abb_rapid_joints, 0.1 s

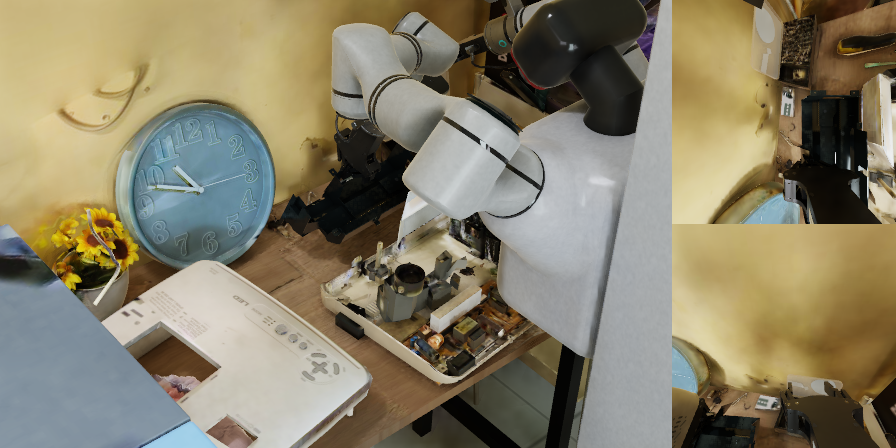R joints 29 120 -70 -108 -162 -78 175, 518 -222 223, 80 14 -58, 16 -99 -1, 64. L joints -91 -107 142 49 121 70 -167, 478 3 115, 45 4 -89, -89 -8 -45, 3. Camera -659 922 1116, 63 -49 -60, -62 -78 0
T_ROB_R: MoveAbsJ [29.0,119.6,-69.8,-107.6,-162.0,-77.9,175.4], vmax, fine, tool0;
T_ROB_R: g_MoveTo 64.2;
T_ROB_L: MoveAbsJ [-91.1,-106.7,142.2,49.2,120.8,70.0,-166.8], vmax, fine, tool0;
T_ROB_L: g_MoveTo 2.9;

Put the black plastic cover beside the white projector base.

T_ROB_L: MoveAbsJ [-89.5,-109.5,143.7,46.7,122.4,66.7,-166.3], vmax, fine, tool0;
T_ROB_L: g_MoveTo 0.0;
